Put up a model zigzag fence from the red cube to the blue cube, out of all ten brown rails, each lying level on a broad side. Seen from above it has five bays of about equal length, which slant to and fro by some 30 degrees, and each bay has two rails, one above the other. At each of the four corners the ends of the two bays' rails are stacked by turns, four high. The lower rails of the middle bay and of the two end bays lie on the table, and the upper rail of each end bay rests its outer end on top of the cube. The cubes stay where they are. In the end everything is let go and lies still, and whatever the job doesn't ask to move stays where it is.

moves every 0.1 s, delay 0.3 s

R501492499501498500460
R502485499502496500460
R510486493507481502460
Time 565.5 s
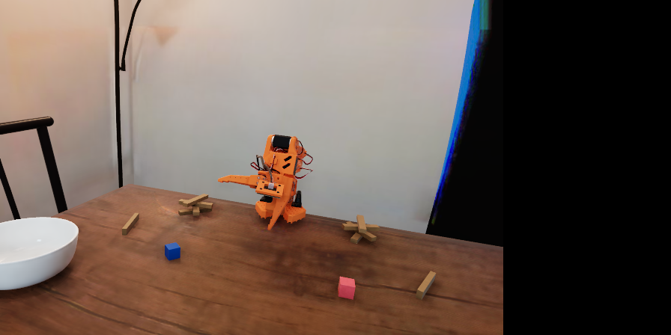C515 R506563380486589457598508484114

R517489487511469504460
R523494485512460506460
R528498485512454507466
R533501488513453507481
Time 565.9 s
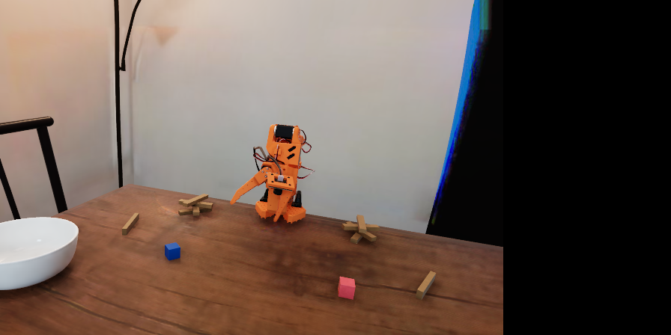C515 R509558378491592461599511505064

R535502490512453508492
R536502495511453508500
R537502498511453508500
R538502504510452508500
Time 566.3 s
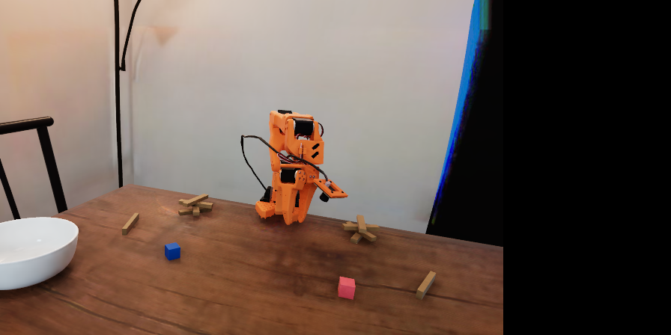C515 R522557373503597476571515569024

R538502510509452508500
R536502517506452507500
R534502521505452505500
R529502527503452504500
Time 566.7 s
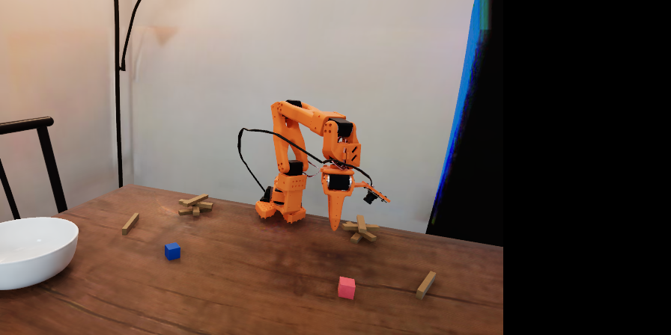C515 R539556373503600491503509600023

R525502531502452503500
R518503532502457503500
R513504530501462502500
R508505523501470502500
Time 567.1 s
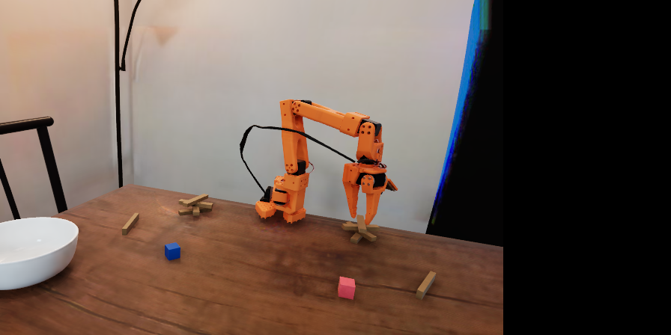C515 R553557383501600497433503575023

R505506517501479502500
R501508509501489502500
R498511503500496502500
R497508501
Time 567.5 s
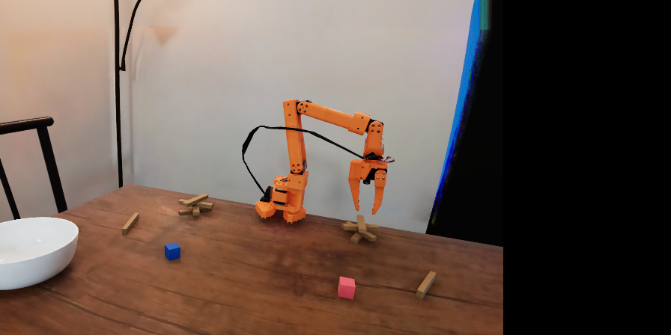C515 R559557395501600497405501531023

R497505501
R498503500
R498503500
R498503501
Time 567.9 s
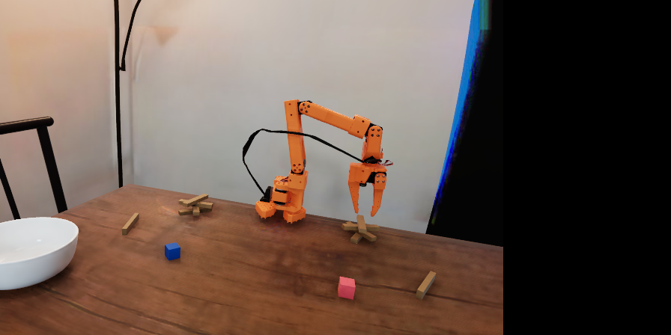C515 R559559396501600497403501525023

R498503500
R498503500
hold
hold
hold
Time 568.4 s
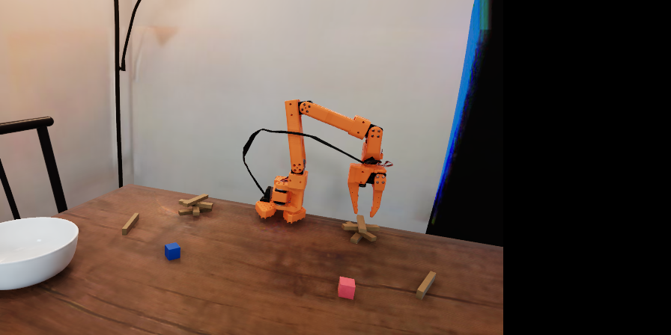C515 R559559396500600498403500524023

hold
R499504500
R500507500
R500508500
R499508500500499501500
R499506500
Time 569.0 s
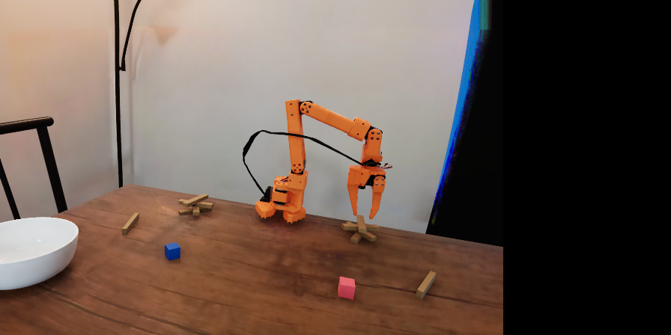C515 R559561396499600498403500524023

R500504500
R500502500500500500484
R500501500500500500484
R500501500500500500491
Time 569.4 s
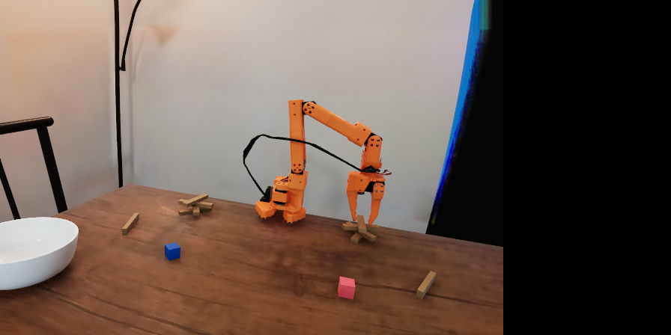C515 R559564396499600498403499523023

hold
hold
hold
R499494494500503500490
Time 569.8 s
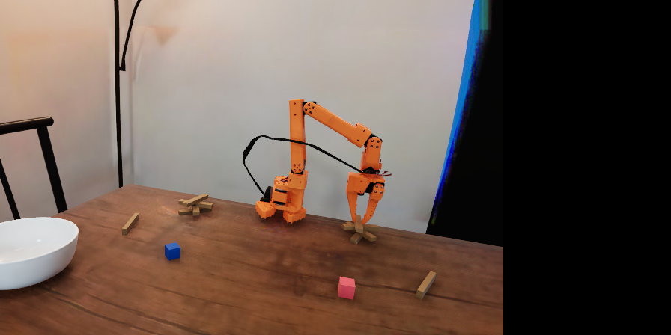C515 R559564396498600498403499523011

R499489488500505499490
R495490470500512499490
R493492455500518498490
R481496447500522499490
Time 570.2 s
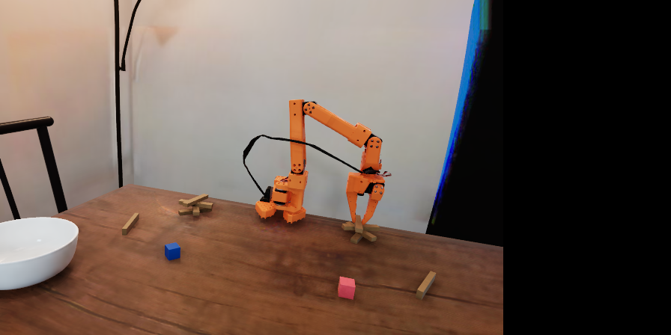C515 R558564395497600498403498525011

R471498444500524499490
R462498448500524499490
R456498454500523500490
R448498462500523500490
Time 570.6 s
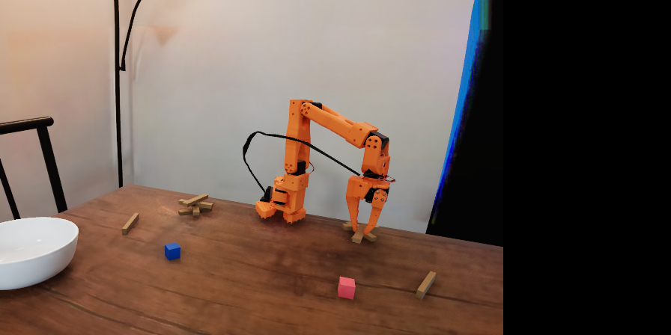C515 R552562376498600499413499550011

R443498469500522499490
R439498481500522499490
R437498489499522499490
R437498501500521500490
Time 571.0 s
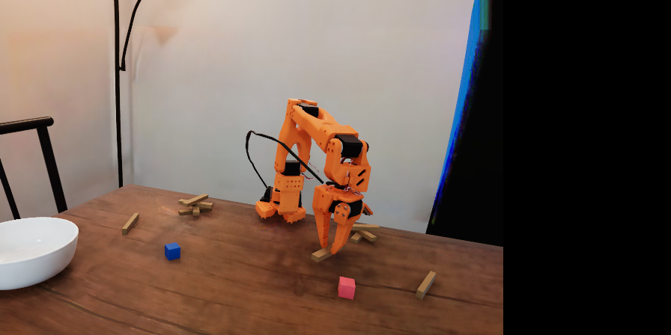C515 R531562358498600500434498575011

R437498510499521500490
R444499518499520500490
R452500521499518500490
R466502519500513500490
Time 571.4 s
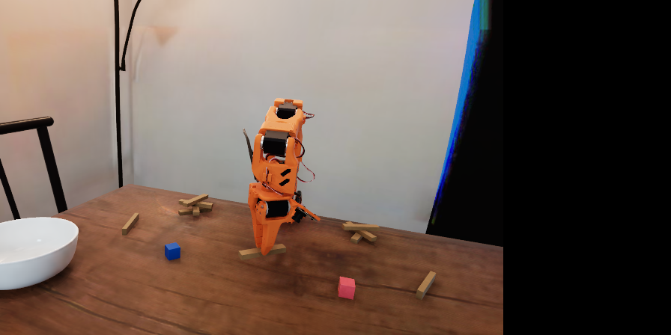C515 R504562355498600501461498592011

R476504516500509500490
R487505508499505500490
R495507504
R499504502
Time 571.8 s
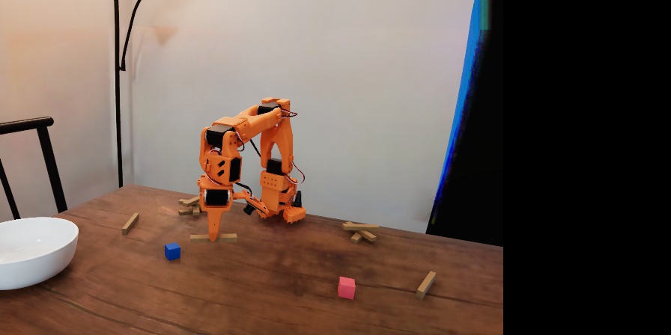C515 R486562363499600502482498598011

hold
hold
hold
hold
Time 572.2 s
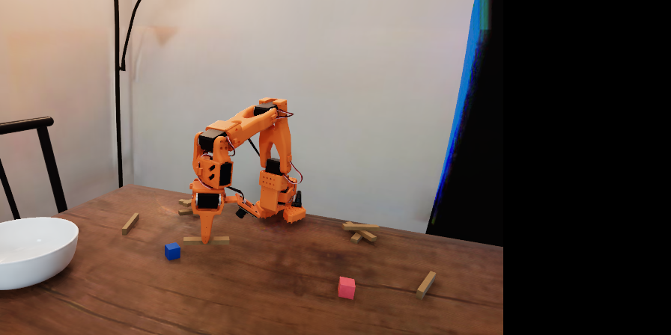C515 R484565365499600502485498599011

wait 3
R500504500
R500509500
R501510500
R502510501
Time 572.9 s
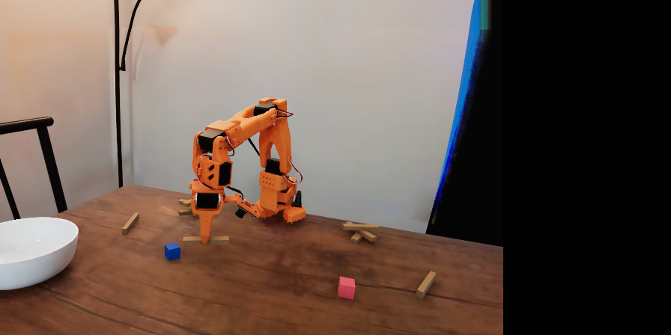C515 R484565365499600501485498599011

R502509501501500499505
R502508501
R501506501501500499507
R501504500
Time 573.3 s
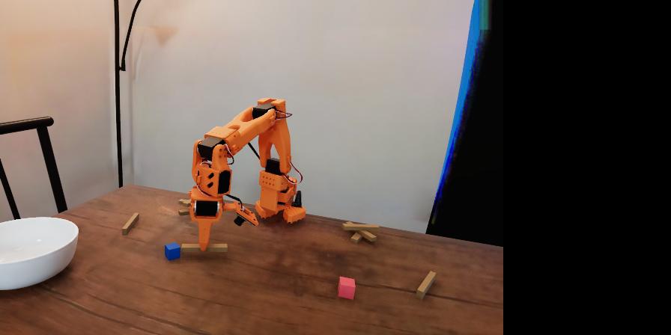C515 R484568364498600501485499599011

R501502501501500499514
R501501500
R501498499499500500507
R500496500
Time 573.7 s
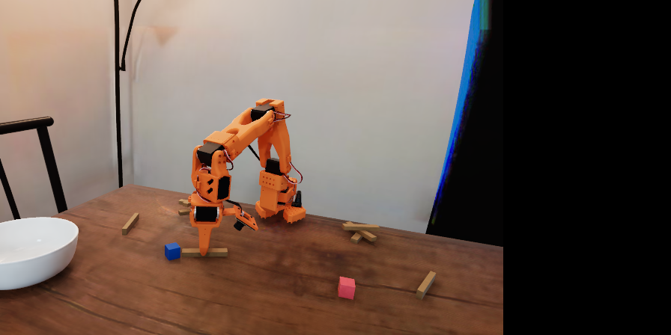C515 R484570365499600502485498599014

R499490500499500501500
R498483500
R507478494
R516476488498501502500
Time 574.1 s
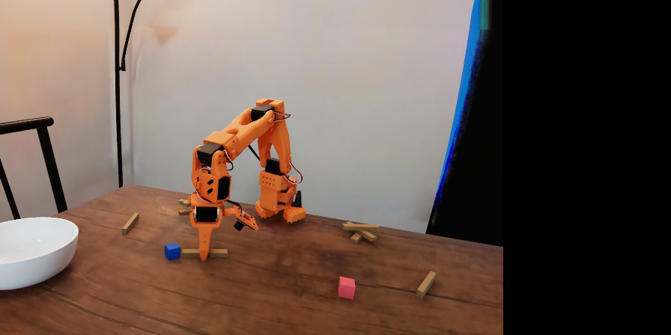C515 R484569365499600501485498599023

R535482480497500502500
R548489477
R555494484499499500500
R557498491500500500500
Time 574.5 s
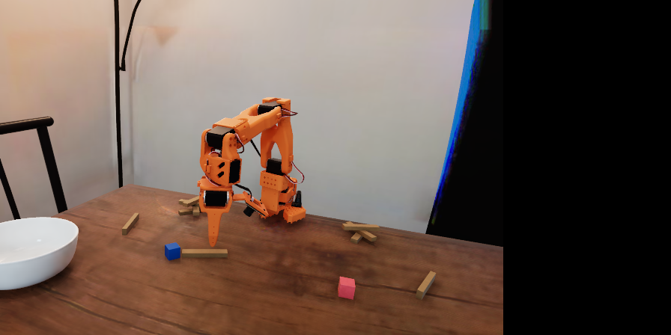C515 R489562362499600501487499599023

R558499499
R558500505500500500500
R556500513
R554500520499500500500
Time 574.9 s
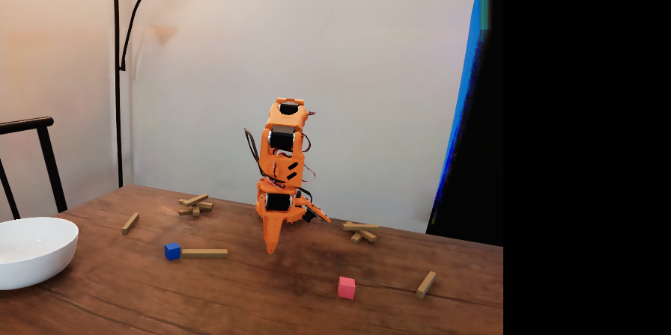C515 R512560356498600499488501599023

R550499527
R548499532
R542500539499500500500
R537500544
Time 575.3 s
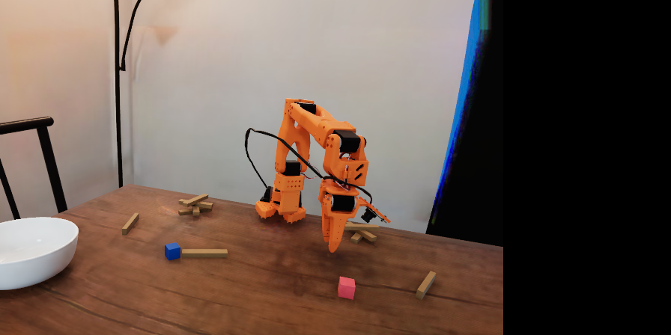C515 R536560363498600500491500600023

R528500546499500499500
R522501547
R514503537
R508503527499499499500
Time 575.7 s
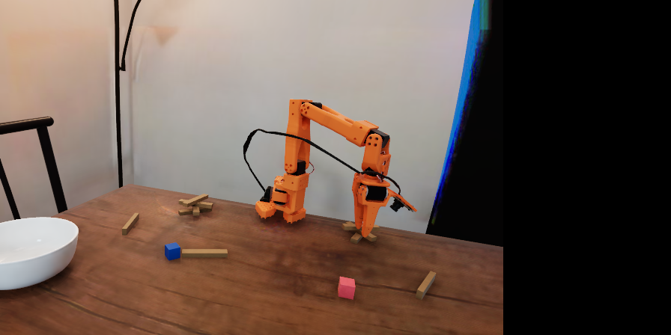C515 R553561380497600499493501600023

R503505516
R501506507
R500503503
R500501502
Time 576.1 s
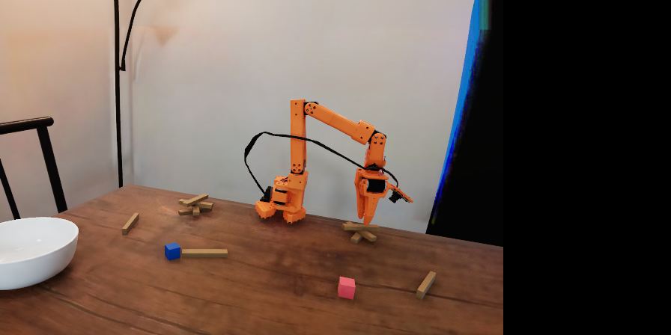C515 R558562394498600498493502600023

hold
hold
hold
hold
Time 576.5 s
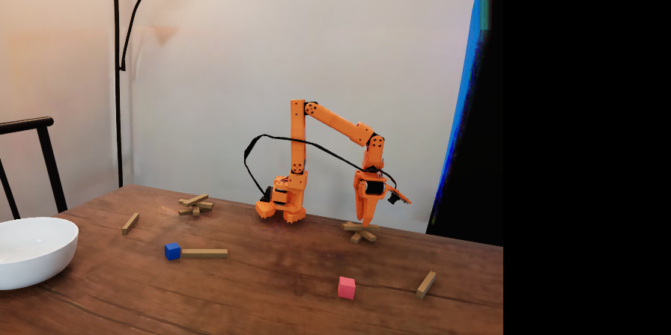C515 R558563395499600498493502600023

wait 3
R500503501500498500500
R499506502500496500500
R498507503500496501500
R499507502500497502500
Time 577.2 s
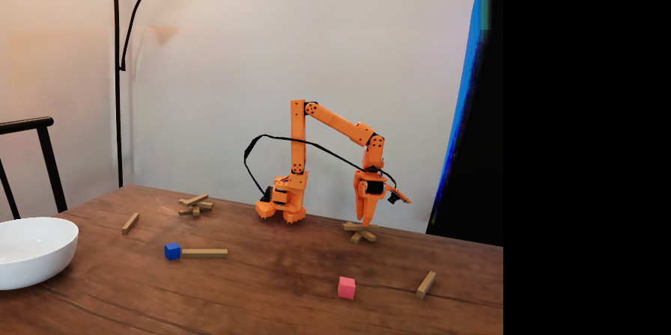C515 R558563395499600498493502600023

R498506501500498502500
R498504501
R499502501500498501483
R499502501500499501483
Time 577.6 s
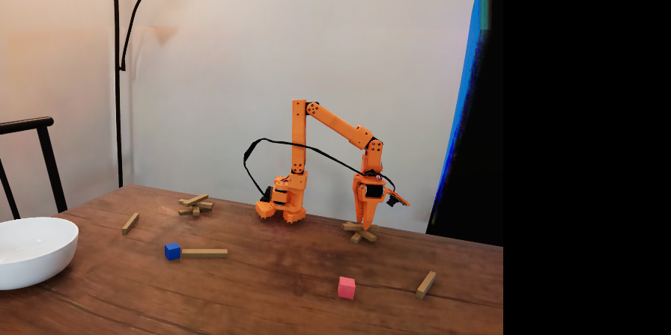C515 R559566396500600498490502599023

R498502500500499501491
R498501500
R498496494
R499490488
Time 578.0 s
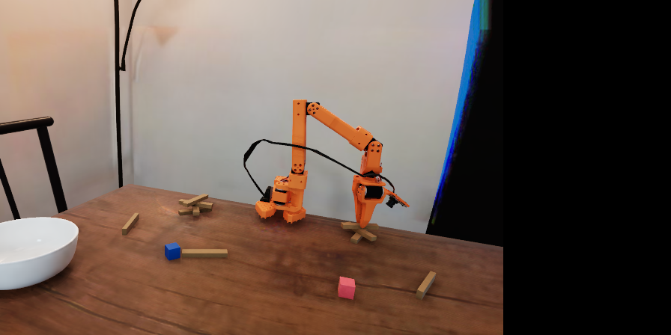C515 R559566396500600497489503599012

R498490470
R496493455500501499490
R486497449501501501490
R479499447
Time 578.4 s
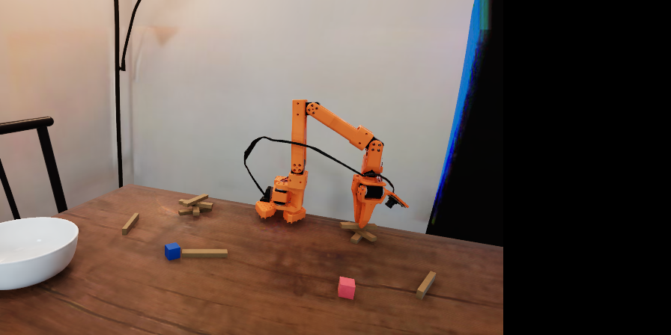C515 R558565392498600498486502599012

R470499450501501500490
R464499454
R458499461
R452499466501501499490
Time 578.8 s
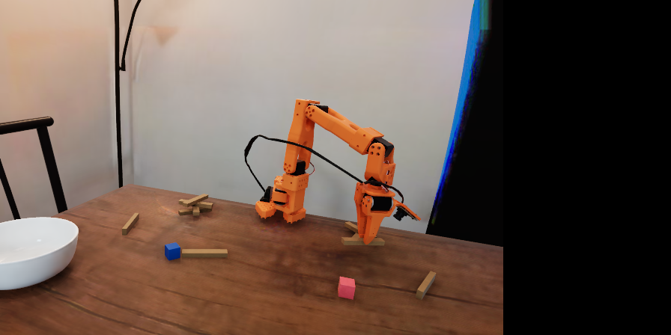C515 R551564371498600499485501599011

R447499476
R444499484
R446500494
R448501500500501499490
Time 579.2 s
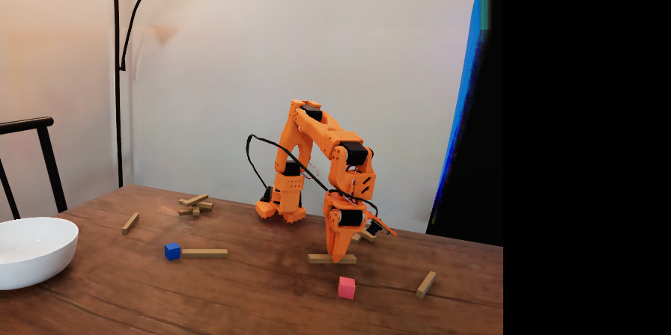C515 R532564356498600500484500599011

R461504504
R473508505
R486509504
R494509503
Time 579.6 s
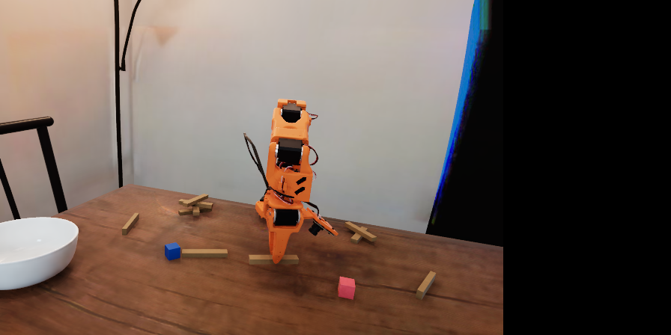C515 R510564353498600501484499599011

R498505501
R498501501
R498500501
R498500501
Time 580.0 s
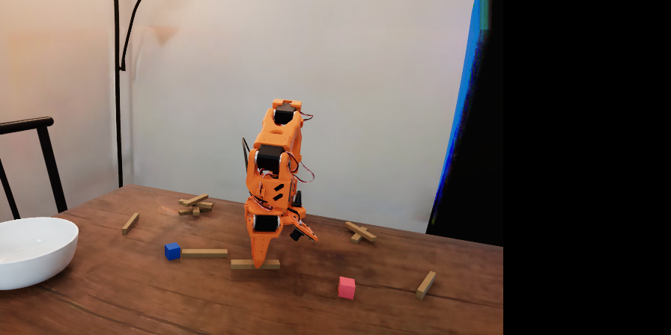C515 R505567354498600500484499599011

R497500500
R497500500
hold
hold
hold
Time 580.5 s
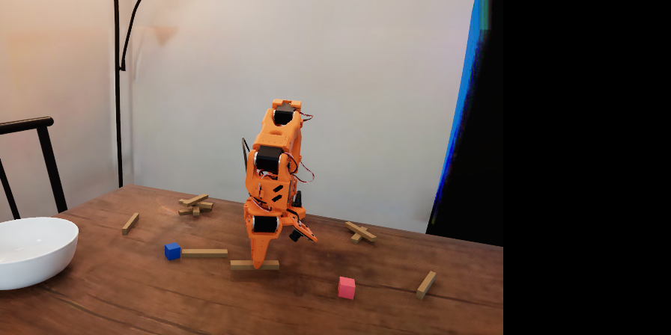C515 R505568354498600501484499599011

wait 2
R500502500
R501505501
R501506500500499500505
R501506501
R501504501501500500507
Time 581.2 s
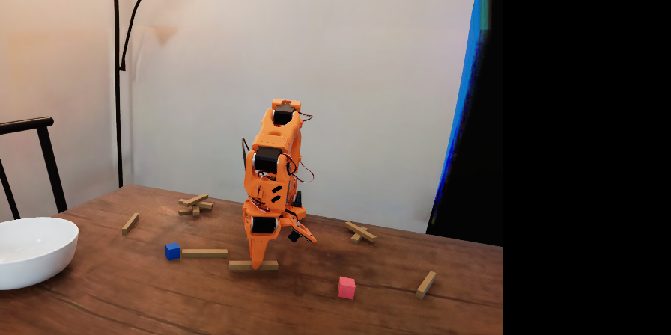C515 R505568354498600500485499599011

R501502501
R501502500500500500514
hold
R501499502500499500507
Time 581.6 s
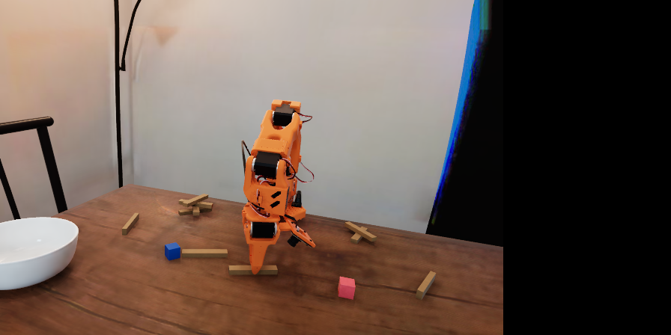C515 R505570354498600501485499599012

R502497503
R502491503
R501485502
R512482500499505500500
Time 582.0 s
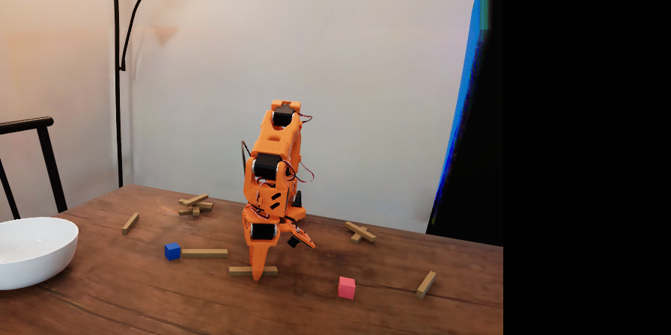C515 R505570355498600502484498599024

R522481496498511501500
R539486498497516501500
R549492500496522501500
R551496509498522501500
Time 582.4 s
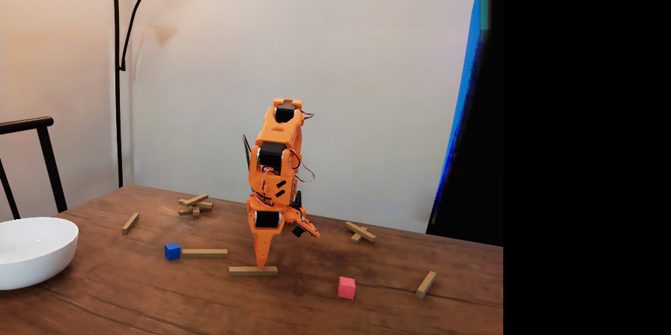C515 R508566356499600503491497600023

R549499516499522501500
R546499521498521500500
R543499526497521500500
R538499531498522500500
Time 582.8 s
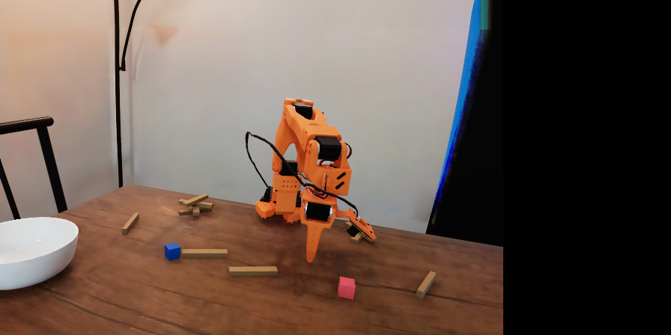C515 R528563358498600500526500597023

R536499534497522499500
R531499538497522499500
R527499541498521499500
R521500541498520498500
